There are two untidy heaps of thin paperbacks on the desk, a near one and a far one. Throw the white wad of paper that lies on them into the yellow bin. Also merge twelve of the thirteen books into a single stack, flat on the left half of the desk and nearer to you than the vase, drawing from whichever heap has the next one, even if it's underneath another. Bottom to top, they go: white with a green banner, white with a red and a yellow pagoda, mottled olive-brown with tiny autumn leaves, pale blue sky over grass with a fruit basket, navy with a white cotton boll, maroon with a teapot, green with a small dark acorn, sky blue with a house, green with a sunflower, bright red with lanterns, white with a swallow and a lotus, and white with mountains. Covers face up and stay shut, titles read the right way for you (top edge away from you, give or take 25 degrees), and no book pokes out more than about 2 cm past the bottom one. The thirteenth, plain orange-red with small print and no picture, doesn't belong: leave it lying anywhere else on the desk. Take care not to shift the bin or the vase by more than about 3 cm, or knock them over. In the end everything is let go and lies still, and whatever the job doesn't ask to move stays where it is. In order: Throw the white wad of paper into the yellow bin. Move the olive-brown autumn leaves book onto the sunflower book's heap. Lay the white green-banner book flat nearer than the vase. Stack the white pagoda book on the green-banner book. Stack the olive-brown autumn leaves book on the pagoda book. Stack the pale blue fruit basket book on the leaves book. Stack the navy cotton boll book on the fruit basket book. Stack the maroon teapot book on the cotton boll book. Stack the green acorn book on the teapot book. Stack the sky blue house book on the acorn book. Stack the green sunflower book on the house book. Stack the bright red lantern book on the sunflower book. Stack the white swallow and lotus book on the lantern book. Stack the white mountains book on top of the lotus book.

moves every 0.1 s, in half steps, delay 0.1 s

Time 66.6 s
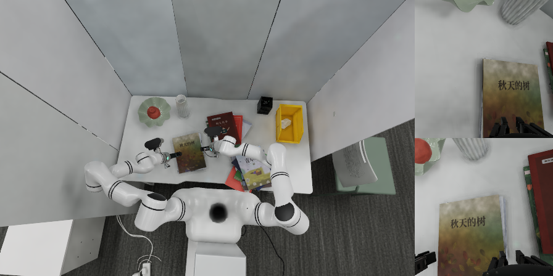C573 R500808332468593518594528520019e575718298 L463808323535589530589459519014e400700274

R643506481500498496500 L633500462486504501500e560598536
R641504480e619506444 L639500462486502499500
R638504476500500498500e612504432 L637498462488504499500
R642508471 L639496466488504499500
R640506474498502498500 L635498466488504501500e621564546
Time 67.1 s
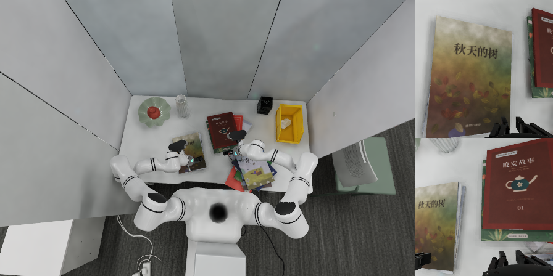C573 R536807325469593517593526526019e606717286 L496807313532593517590464525014e419720286

R636504476500500498500 L637496464488504501500e628558533
R636504474500500498500e574476418 L638498456486502499500
R636504470e564478415 L638496458486504499500
R635508464496502498500 L638496458486504499500
R637508468 L638496458486504499500
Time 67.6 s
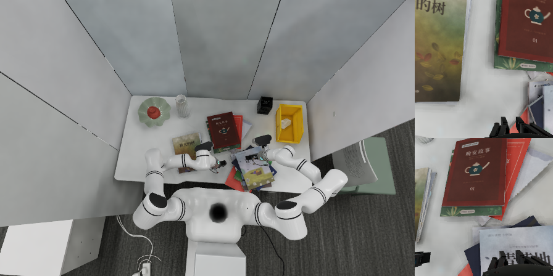C573 R564807320468593517592526530019e625711269 L525808306530595507591469529014e447730295

R624510475500502498500 L624502457486504499500
R614516472 L613506460488504499500
R578516476 L581508470492502499500
R552518483496504500500e501514474 L558510478e555472504
R521510490e497516486 L527508491e527476509
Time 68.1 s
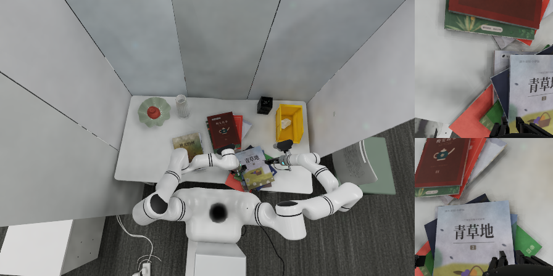C573 R593810314470594517592524531019e632705256 L553809298530595496591473531014e475728294

R505508491 L510498503
R497504494 L501498506
hold
hold
hold
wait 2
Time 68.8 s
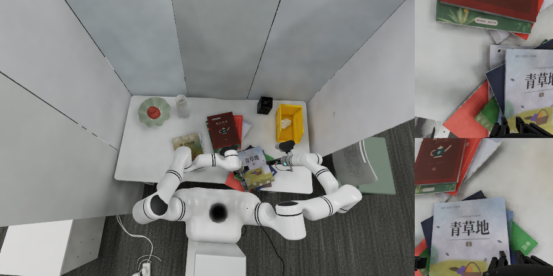C573 R595811313469594515592525531019e631707254 L556810296530595496591473531014e478725296

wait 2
R500506500 L500506500
R500510502 L498512500
R498512502 L498514500
R498512502502498500500 L498514498e503480514
R496512504 L500514496e506476517
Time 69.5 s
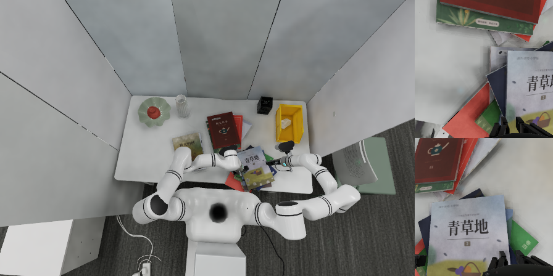C573 R595813312469594515592525530019e631709254 L556812297530595496591473531014e478725295

R498512502 L501508506
R498512502 L500510504500498500500
R498512504 L498514498
R498510502 L500512496e505486508
R496506502 L500508498e507480511
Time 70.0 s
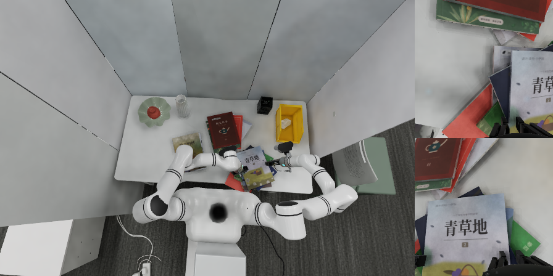C573 R595816313469594515592525530019e630711255 L556814297530595496591473531014e479723297

R498504502 L502502504
R500504502 L500504502
R500504504 L498506498
R498506502 L500506496e507486507
R498506502 L500508496e509482507
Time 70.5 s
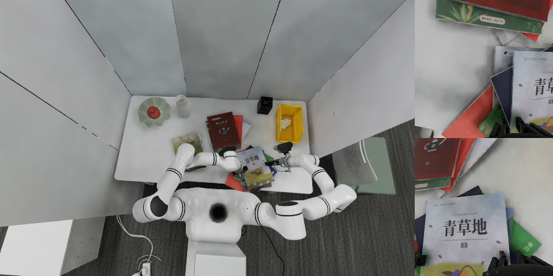C573 R595817313469594516592525531019e629712255 L555816297530595496591473532014e480720298

R500500500 L500500500
hold
R500498500
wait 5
R494500501 L504500502
R488500499 L508500503
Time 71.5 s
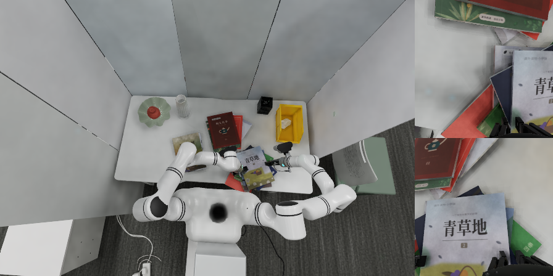C573 R595817313469594516592525531019e629712255 L556816297530595496591473532012e481718300

R486500497 L513500505
R485500495 L514500503502500498500
R483498494498500504500 L521498504501500494500e510486503
R481496494497500506500 L525494506501502492500e509482505
R479496488497500506500 L529490509503500492500
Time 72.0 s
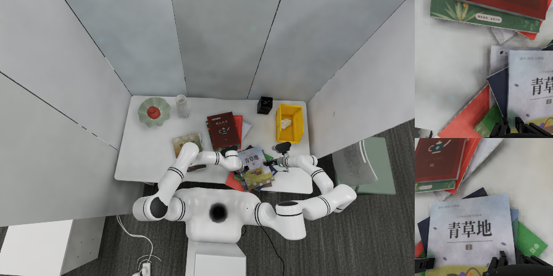C573 R593817313469594516592525531019e630712255 L557816297530595496591473532012e483716300

R470496485497498508500 L533488513505500489500
R466492485495498511500 L535484512505500487500
R462488484493500513500 L537480512505500485500
R462478486493500513500 L535470512504500483500
R463470488493498515500 L533460511504500483500e490472519
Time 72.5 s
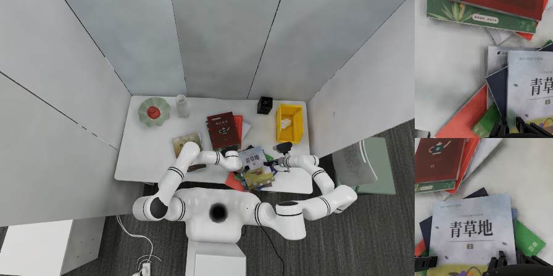C573 R593815313468593516592527530022e630711254 L558815298531595497590471531015e483715300

R460464486493498515500 L533454511504500483500e492464521
R463462488493498513500 L535450510505500485500
R463474488495498513500 L533462509503500488500
R461486488497498510500 L533476509503502488500
R458492486495498511500 L531482507501502490500
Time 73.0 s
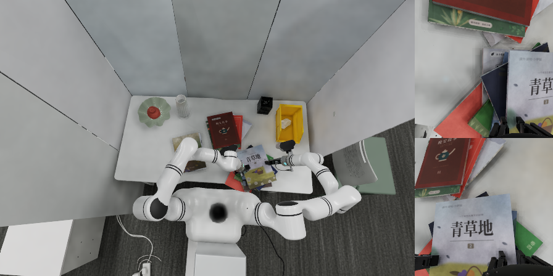C573 R593810313465592515591530529022e631708254 L558810298535594499589468531015e481710304

R460492486495496511500 L533482507501500490500
R460492486495496511500 L533482505501500490500
R459494488495498511500 L533482505501500490500
R459494488497498510500 L533482505501500490500
R459494488497498510500 L533482505501500488500
R459492488497498510500 L533482505501500488500
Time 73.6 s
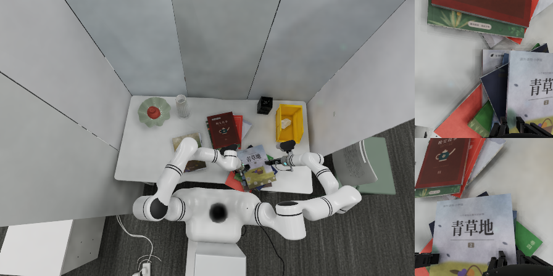C573 R594810312465592515591530529022e631708254 L558810299534594499589468531015e481709304

R459492488495498511500 L533482505501500490500
R461492488495498511500 L533482505501500490500
R461494488497498510500 L535482504503500490500
R459494488497498510500 L532482503501500488500
R459494488495498511500 L532482503501502488500
